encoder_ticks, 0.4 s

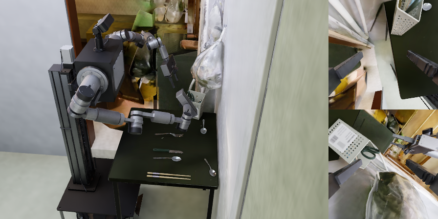R joints 149 -116 -56 -12 39 70 127, 454 196 225, -4 98 -21, -60 14 79, 92. L joints -111 -28 138 -144 -38 88 -57, 367 408 194, 35 -5 -94, -17 -98 -1, 91. Camera 491 -1562 1322, -8 82 -56, 99 10 0
3742,727,1409,1909,2495,2845,3491,92,788,1728,3612,405,1615,3048,1394,91

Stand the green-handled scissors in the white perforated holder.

done
